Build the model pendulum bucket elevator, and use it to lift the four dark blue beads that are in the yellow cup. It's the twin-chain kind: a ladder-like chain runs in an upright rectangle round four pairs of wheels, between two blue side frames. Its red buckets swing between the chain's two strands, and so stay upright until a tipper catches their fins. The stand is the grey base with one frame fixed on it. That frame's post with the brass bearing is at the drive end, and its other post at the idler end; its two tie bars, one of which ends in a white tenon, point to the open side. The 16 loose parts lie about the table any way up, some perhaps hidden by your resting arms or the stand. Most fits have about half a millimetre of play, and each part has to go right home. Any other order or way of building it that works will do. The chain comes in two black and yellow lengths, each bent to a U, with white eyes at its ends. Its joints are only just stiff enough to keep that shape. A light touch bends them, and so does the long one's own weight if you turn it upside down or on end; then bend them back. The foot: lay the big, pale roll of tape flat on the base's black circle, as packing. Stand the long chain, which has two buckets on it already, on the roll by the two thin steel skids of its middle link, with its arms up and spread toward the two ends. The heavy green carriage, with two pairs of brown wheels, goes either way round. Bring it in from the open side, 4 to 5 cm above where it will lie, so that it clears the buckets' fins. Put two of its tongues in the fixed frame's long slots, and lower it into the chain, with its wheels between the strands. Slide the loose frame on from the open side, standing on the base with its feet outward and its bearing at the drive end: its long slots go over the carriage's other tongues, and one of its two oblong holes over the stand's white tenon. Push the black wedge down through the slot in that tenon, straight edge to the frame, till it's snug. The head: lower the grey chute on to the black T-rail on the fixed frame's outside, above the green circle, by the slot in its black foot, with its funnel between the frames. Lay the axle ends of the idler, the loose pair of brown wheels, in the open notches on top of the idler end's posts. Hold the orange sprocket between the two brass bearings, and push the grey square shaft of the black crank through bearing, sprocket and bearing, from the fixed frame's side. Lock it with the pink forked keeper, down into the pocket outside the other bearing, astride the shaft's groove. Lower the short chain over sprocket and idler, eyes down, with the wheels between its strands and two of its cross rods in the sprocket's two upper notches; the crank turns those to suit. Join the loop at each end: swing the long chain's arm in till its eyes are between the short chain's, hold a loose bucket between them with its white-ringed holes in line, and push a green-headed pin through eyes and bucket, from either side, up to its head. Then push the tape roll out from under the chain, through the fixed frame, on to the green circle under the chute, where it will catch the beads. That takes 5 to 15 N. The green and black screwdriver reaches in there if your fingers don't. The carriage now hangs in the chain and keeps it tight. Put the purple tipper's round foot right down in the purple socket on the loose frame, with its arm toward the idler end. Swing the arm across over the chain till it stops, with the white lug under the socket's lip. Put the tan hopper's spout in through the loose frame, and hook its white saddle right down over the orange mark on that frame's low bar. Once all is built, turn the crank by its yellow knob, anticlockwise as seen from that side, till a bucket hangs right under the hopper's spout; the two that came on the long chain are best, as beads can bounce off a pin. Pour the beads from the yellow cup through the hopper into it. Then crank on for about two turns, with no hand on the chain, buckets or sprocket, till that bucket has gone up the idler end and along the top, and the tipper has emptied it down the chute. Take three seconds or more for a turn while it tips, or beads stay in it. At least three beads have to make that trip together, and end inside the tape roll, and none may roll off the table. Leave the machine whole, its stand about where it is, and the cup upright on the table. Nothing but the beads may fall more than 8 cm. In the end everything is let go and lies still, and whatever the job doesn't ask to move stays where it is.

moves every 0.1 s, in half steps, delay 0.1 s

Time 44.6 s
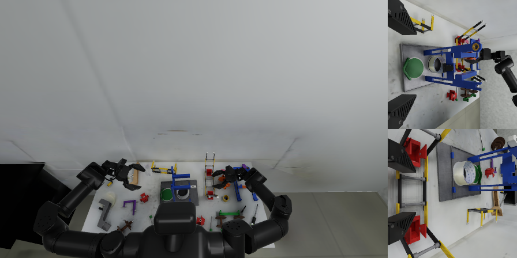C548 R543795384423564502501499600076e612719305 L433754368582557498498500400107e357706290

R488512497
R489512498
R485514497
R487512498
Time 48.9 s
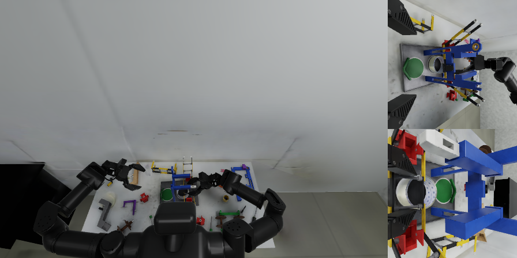C548 R498789367423564495494500600065e608723310 L433754368582557498498500400107e357706290

R476500496
R478500497
R474500495
R476500496
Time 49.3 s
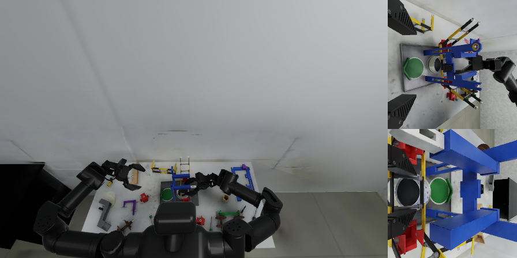C548 R493789367423564495493500600065e606724313 L433754368582557498498500400107e357706290

R479500496
R481500497
R483500496
R482500498
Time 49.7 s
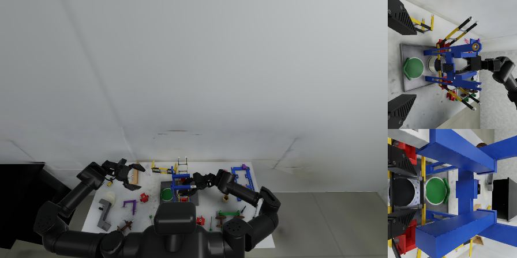C548 R490790367423564495493500600065e604726314 L433754368582557498498500400107e357706290

R488500497
R492500497
hold
hold
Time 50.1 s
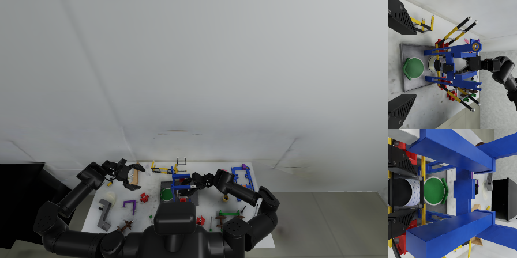C548 R488790367423564495493500600065e604726315 L433754368582557498498500400107e357706290

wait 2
R498506499
R500512500
R503516499
R504518501
R503512499
R501506498
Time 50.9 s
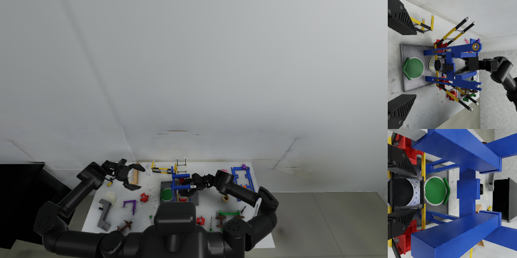C548 R488792367423564495493500600065e603727315 L433754368582557498498500400107e357706290

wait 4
R500500500
hold
hold
hold
R500500500500500500514
R500500500500500500511
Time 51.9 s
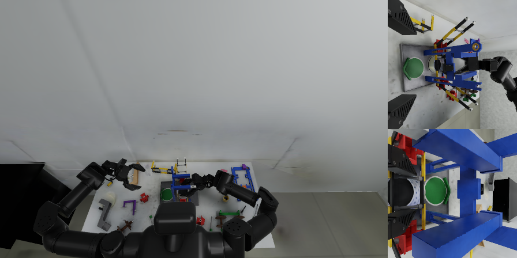C548 R488792367423564495493500600066e603727315 L433754368582557498498500400107e357706290

R500500500500500500510
hold
hold
hold
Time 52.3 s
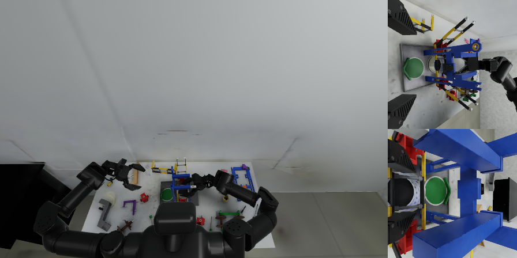C548 R488792367423564495493500600076e604727314 L433754368582557498498500400107e357706290

hold
R519484500
R537468503
R555462503502500497500
R562464497503502492500
R566478483503502485500
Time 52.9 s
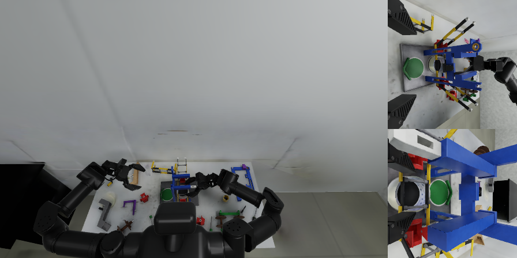C548 R496787366424565494493500600076e608722311 L433754368582557498498500400107e357706290

R568490473502502479500
R566496469502500479500
R566496469503500478500
R567498467503502478500
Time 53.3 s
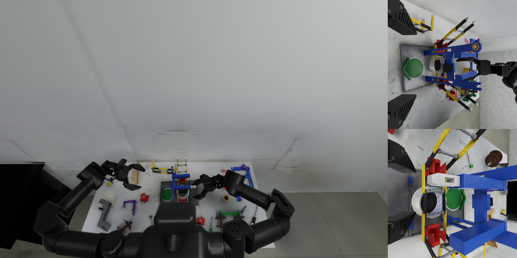C548 R508786361432573495494501600076e613715306 L433754368582557498498500400107e357706290

R565498466503502478500
R565500466501502477500
R565498466501500477500
R564498468503500478500
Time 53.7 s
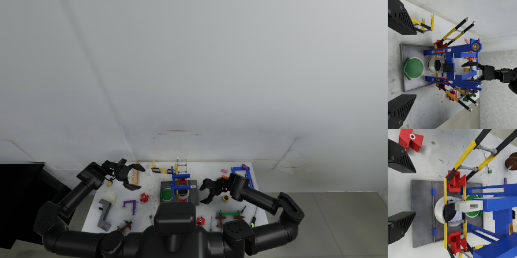C548 R523787353447585496495501600076e618707298 L433754368582557498498500400107e357706290

R566498469503502478500
R565498466503502478500
R565498466503502478500
R565500466500502478500
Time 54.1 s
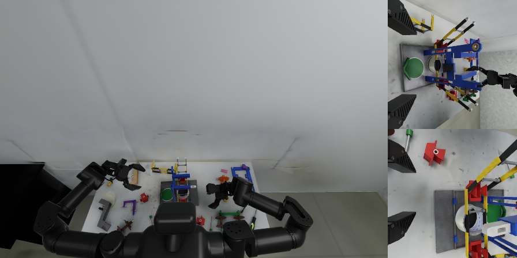C548 R536787346461592498496501600076e621701291 L433754368582557498498500400107e357706290

R565500466500500478500
R565500466503500478500
R565500464503502478500
R564502461500502478500
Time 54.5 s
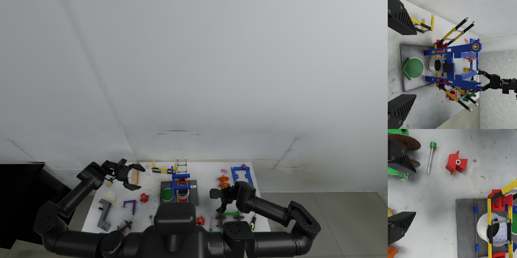C548 R549787340476597500497500600076e622696284 L433754368582557498498500400107e357706290

R559502465499502480500
R540502476499502487500
R532502480500500488500
R533502479500500488500
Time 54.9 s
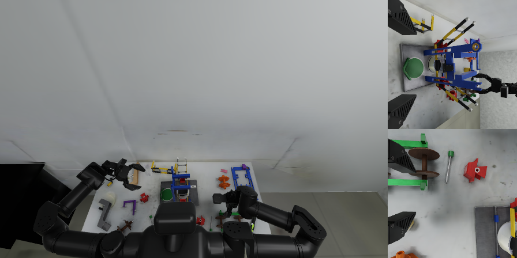C548 R560787335488599500498500600076e622692278 L433754368582557498498500400107e357706290

R529502478499500490500
R525502483498502492500
R522500485498502492500
R517500489499500494500
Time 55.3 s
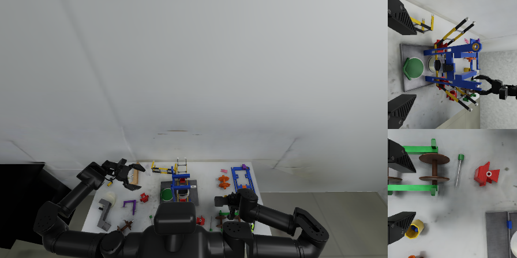C548 R565787332494600500498500600076e622690276 L433754368582557498498500400107e357706290

R513500492501500496500
R514500493501500496500
R515500491501500496500
R514500490501500496500
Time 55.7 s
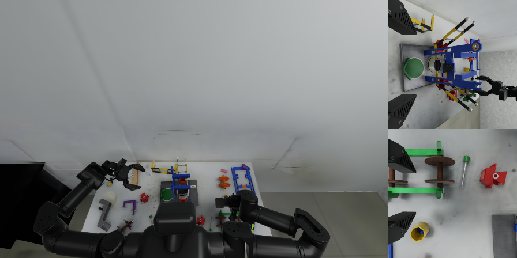C548 R568787330498600500499500600076e622688275 L433754368582557498498500400107e357706290

R507500493
hold
hold
hold
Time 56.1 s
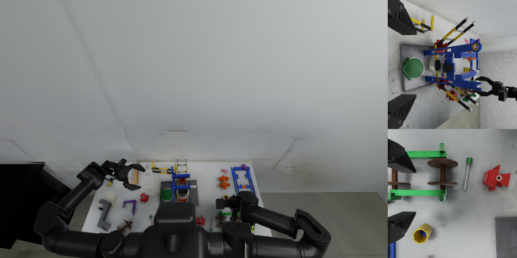C548 R569787329500600500499500600076e622687274 L433754368582557498498500400107e357706290

R502516501500500500460
R502532501500500500460
R501526498497500501460
R499522497497500501475
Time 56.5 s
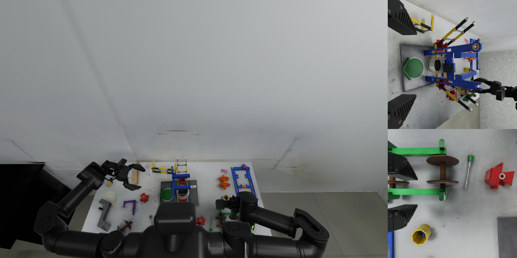C548 R570790329500600501498499600049e622688275 L433754368582557498498500400107e357706290

R500522500500500500487
R499524497500500500494
R501514498
R500512500
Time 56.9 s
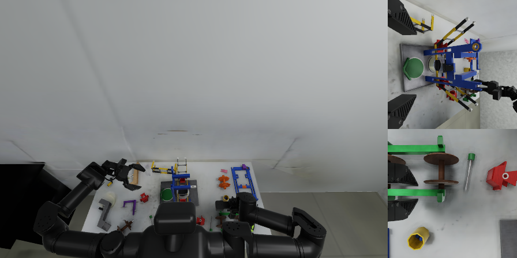C548 R569794329500600501498499600025e622690277 L433754368582557498498500400107e357706290

R501514503
R502516501
R503516499
R500516500
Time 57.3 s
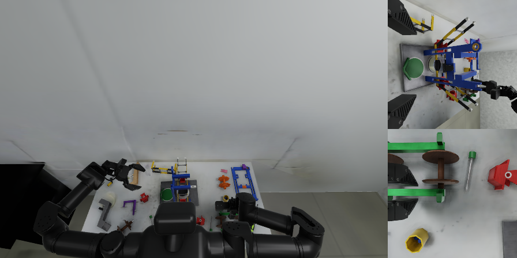C548 R569797329500600501498499600025e622691278 L433754368582557498498500400107e357706290

R498510499
hold
hold
hold
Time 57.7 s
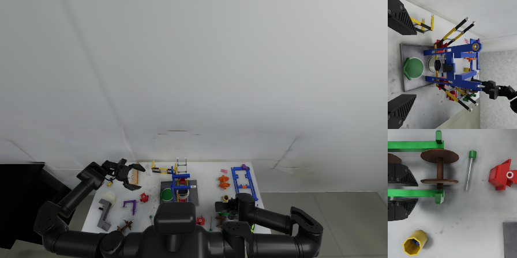C548 R569799329500600500498500600025e622692278 L433754368582557498498500400107e357706290

R502500501500500500475
R502500501500500500475
R502500501500500500483
R500500500498500499486
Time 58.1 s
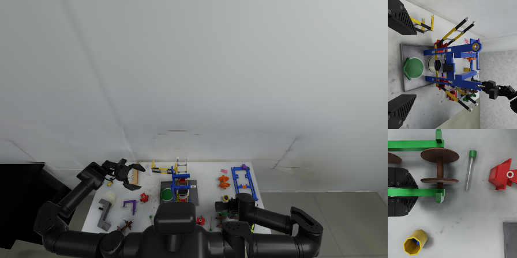C548 R569799329500600500498500600014e622692278 L433754368582557498498500400107e357706290

R500500500500500500486
R500500500500500500486
hold
hold
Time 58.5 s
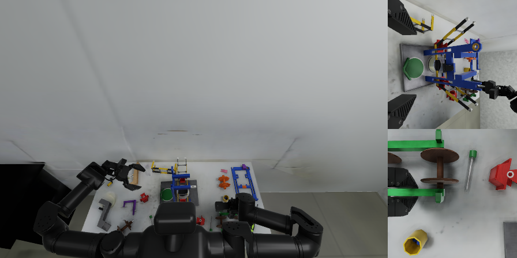C548 R569799329500600500498500600014e622692278 L433754368582557498498500400107e357706290

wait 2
R500476500
R500452500
R496436517503506502490
R494434527505512503490
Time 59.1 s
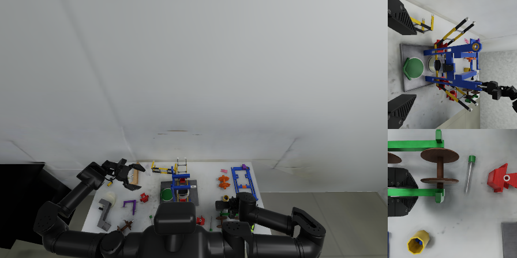C548 R570794328500600498500502600014e622691277 L433754368582557498498500400107e357706290

R489450546508522505490
R484468557509532508490
R482478564509536508490
R483480566509534508490
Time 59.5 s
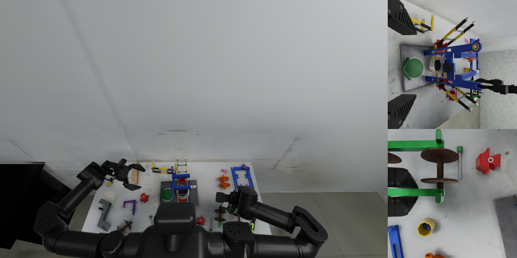C548 R568787334496600500519501598014e622692279 L433754368582557498498500400107e357706290

R480482566509534508490
R483482563507536507490
R477480561506536506490
R470480560505536503490
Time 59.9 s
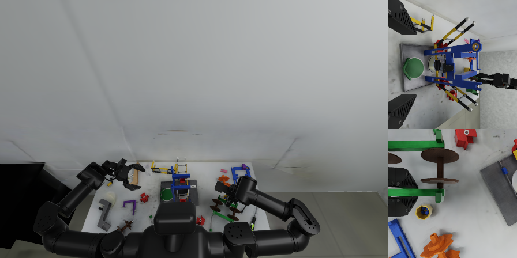C548 R565785344492600505544499590014e621698291 L433754368582557498498500400107e357706290

R460480553501536498490
R453482546497536493490
R445482540492538490490e452508602
R439482539490542489490e448492600
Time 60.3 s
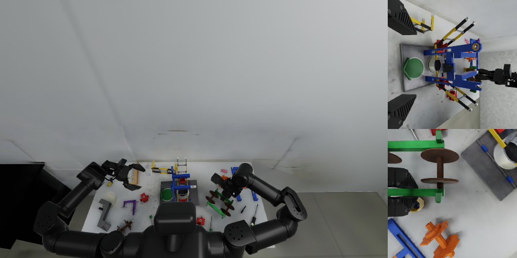C548 R558783351494600506562498578014e616702305 L433754368582557498498500400107e357706290

R441478543490546489490e450482587
R451480542492546487490e457478570
R459484537497540493490
R460484531500538500490
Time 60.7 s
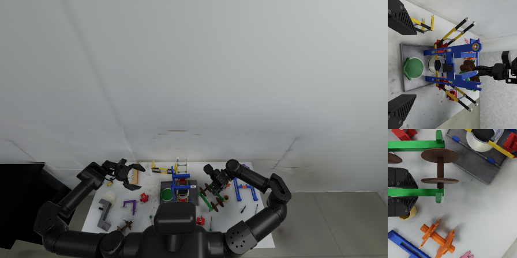C548 R547780358502600501583498556014e607700320 L433754368582557498498500400107e357706290

R459482530501538503490
R459482530501536503490
R459482530502536501490e480476523
R459482530502538501490e480472523
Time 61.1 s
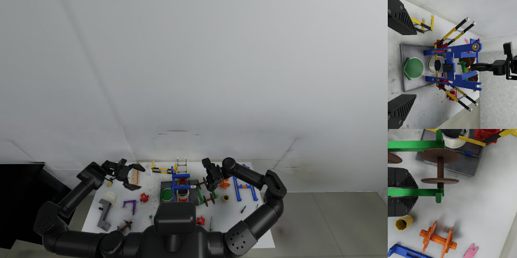C548 R540778363501600500594499535014e604699324 L433754368582557498498500400107e357706290

R449480531502534501490
R437482526502532501490
R429488513502518501490
R427492502
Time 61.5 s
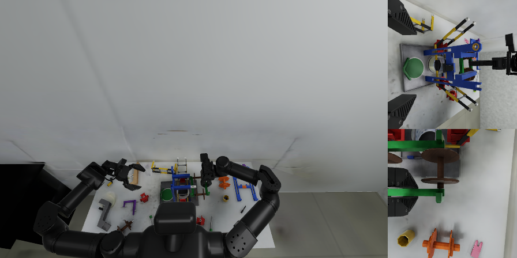C548 R529775369501600500600499508014e598696330 L433754368582557498498500400107e357706290

R431494495e458484535
R442494498e462480528
R455492499
R473492501
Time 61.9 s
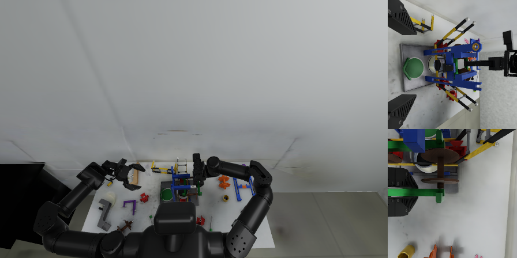C548 R516775368501600500600499507014e591694336 L433754368582557498498500400107e357706290

R477494502
R479494503
R476494501
R480494501
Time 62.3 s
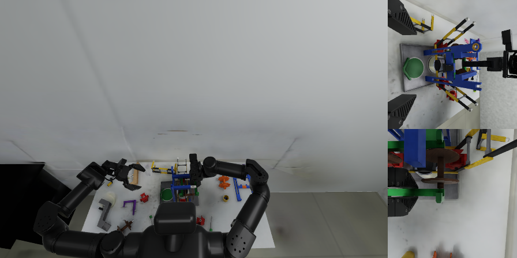C548 R512775368501600500600499508014e587694338 L433754368582557498498500400107e357706290

R482492502
R483492503
R482492502
R482494502e488486507
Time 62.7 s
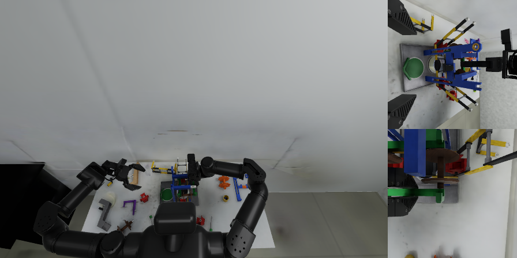C548 R509775367501600500600499508014e585694340 L433754368582557498498500400107e357706290

R489494502e492486504
R497492505
R499494504
R498494503
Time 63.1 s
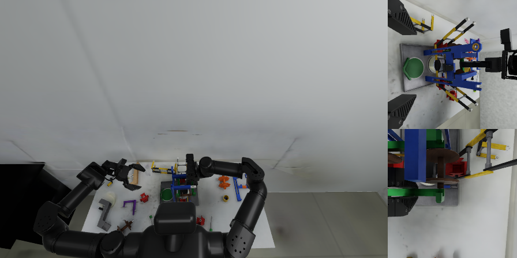C548 R507775367501600500600499508014e583692341 L433754368582557498498500400107e357706290

R498494503
R498494503
R499496502
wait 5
R494500498
R487498498
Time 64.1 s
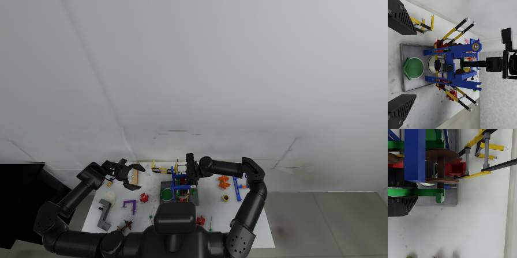C548 R507775368500600500600500507014e583692340 L433754368582557498498500400107e357706290

R487498498
R488500500
R488500500
R488500500
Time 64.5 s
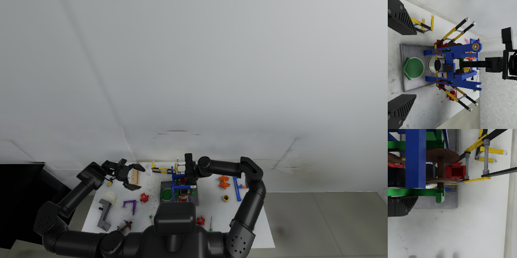C548 R505774368500600501600500507014e582692341 L433754368582557498498500400107e357706290

R488502500
R488502500
R489502498
R494502498
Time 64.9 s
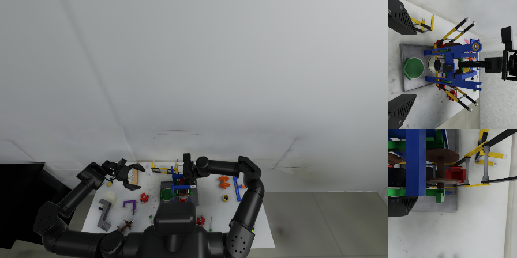C548 R502774367500600501600500508014e580692342 L433754368582557498498500400107e357706290

hold
hold
hold
R500508500
R500514500
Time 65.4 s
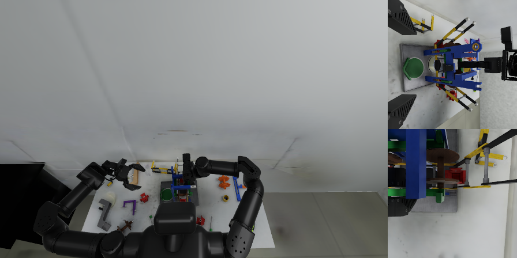C548 R502774367500600501600500507014e579692343 L433754368582557498498500400107e357706290

R500514500
R500516500
R500518500
R501518498
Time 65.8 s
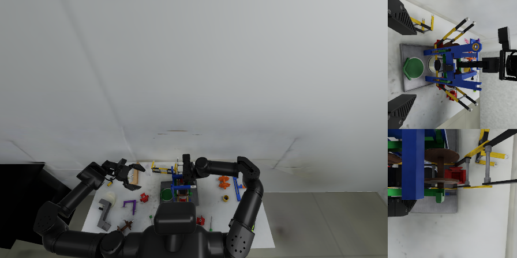C548 R502776367500600501600500507014e579693343 L433754368582557498498500400107e357706290

R500500500
R500500500
hold
hold
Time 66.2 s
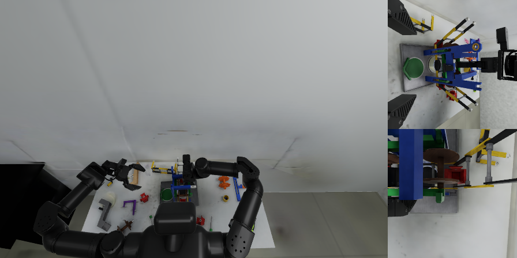C548 R502777367500600500600500507014e579694343 L433754368582557498498500400107e357706290

hold
R500508500
R500514500
R500514500
R500514500
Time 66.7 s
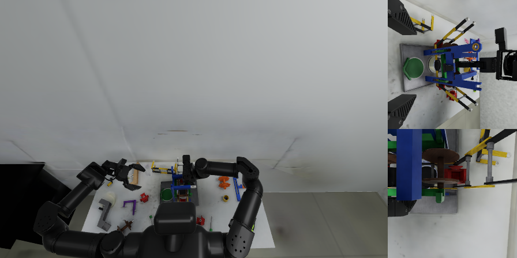C548 R502778367500600501600500507014e579694343 L433754368582557498498500400107e357706290

R500514500
R500512500
R501512498
R501516498
